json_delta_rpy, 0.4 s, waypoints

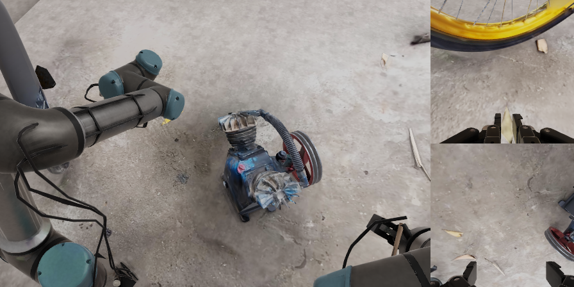R 373 -316 429, 50 -2 -87, 3 100 -1, 87. L 411 536 100, -37 40 -84, 74 67 0, 18. Camera 37 -134 1011, 46 31 -83, 55 -83 0

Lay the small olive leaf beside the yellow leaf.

{"left": {"position": {"x": 174.7, "y": -27.7, "z": -60.0}, "rotation": {"roll": 0.0, "pitch": 0.0, "yaw": -10.4}, "grip": 0.00}}
